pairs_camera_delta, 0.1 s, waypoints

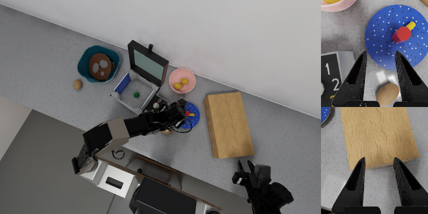R 345 230 665, 8 -57 82, 100 9 -3, 39. L 82 21 791, 44 -25 86, 72 68 -17, 38. Camera 907, 0 -24 -97

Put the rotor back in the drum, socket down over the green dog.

R: position x=+17 y=+18 z=-11 rotation rx=+1.0 ry=+1.0 rz=+4.6 grip=+1 | L: position x=+24 y=+15 z=+9 rotation rx=-0.1 ry=+0.1 rz=+0.4 grip=+1
